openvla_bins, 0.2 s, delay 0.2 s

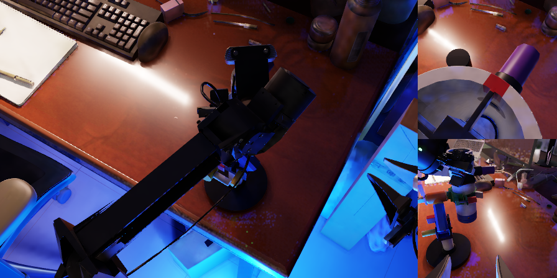R 261 50 676, -62 -57 54, 77 -58 27, 37. L 67 -75 783, -1 -37 93, 100 -5 -1, 56. Camera 879, -3 -48 -88

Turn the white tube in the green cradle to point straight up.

128 128 128 128 128 128 110 128 128 129 128 127 128 238
